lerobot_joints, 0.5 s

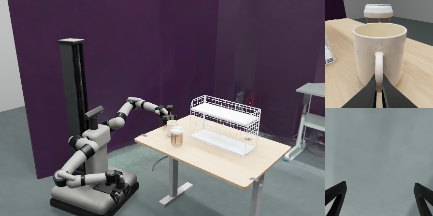R joints -3 73 -5 -140 -24 -49 -92, 357 -190 -348, 1 0 -100, 6 100 0, 89. L joints -30 102 -6 -124 100 3 -41, 532 192 45, 54 -83 -9, -84 -55 0, 6. Torso joints 0. Base. Camera 1292 -1527 857, -41 85 -34, 90 43 0
{"right_j1.pos": -2.8, "right_j2.pos": 72.6, "right_j3.pos": -5.3, "right_j4.pos": -140.4, "right_j5.pos": -24.3, "right_j6.pos": -49.4, "right_j7.pos": -92.4, "right_grip.pos": 99, "left_j1.pos": -29.6, "left_j2.pos": 102.2, "left_j3.pos": -5.9, "left_j4.pos": -124.4, "left_j5.pos": 100.1, "left_j6.pos": 3.1, "left_j7.pos": -41.2, "left_grip.pos": 7, "t1.pos": 0.0, "forward.pos": 0.0, "left.pos": 0.0, "turn_left.pos": 0.0}

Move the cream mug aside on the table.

{"right_j1.pos": -2.8, "right_j2.pos": 72.6, "right_j3.pos": -5.3, "right_j4.pos": -140.4, "right_j5.pos": -24.3, "right_j6.pos": -49.4, "right_j7.pos": -92.4, "right_grip.pos": 99, "left_j1.pos": -29.4, "left_j2.pos": 102.2, "left_j3.pos": -5.8, "left_j4.pos": -124.4, "left_j5.pos": 100.1, "left_j6.pos": 2.8, "left_j7.pos": -41.2, "left_grip.pos": 35, "t1.pos": 0.0, "forward.pos": 0.0, "left.pos": 0.1, "turn_left.pos": 0.0}
